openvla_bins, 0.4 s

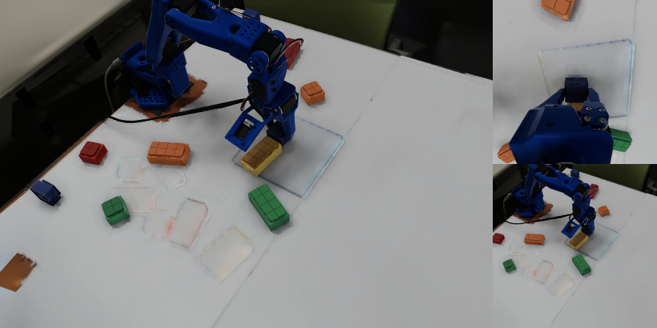R 52 -57 668, 12 59 80, 73 49 -47, 30. Camera 536, -11 -59 -80

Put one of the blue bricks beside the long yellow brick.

129 133 132 129 127 130 0
